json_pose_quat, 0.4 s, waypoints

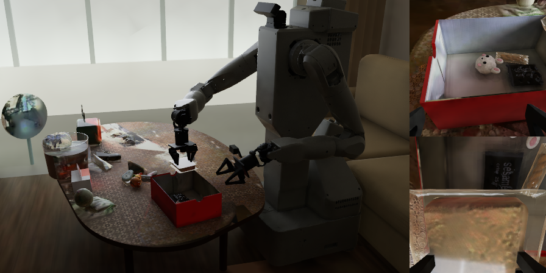R 558 84 148, -2 10 -99, 99 16 0, 60. L 438 248 138, 92 2 -40, 2 -100 1, 89. Camera 1034 1712 892, -31 -89 -34, -94 33 0
{"right": {"position": [0.558, 0.084, 0.148], "rotation": [0.041, -0.646, -0.762, -0.033], "gripper": 0.060}, "left": {"position": [0.438, 0.248, 0.138], "rotation": [0.003, -0.835, -0.010, -0.550], "gripper": 0.089}}

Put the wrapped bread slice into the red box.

{"right": {"position": [0.588, 0.128, 0.138], "rotation": [0.040, -0.650, -0.758, -0.034], "gripper": 0.054}}
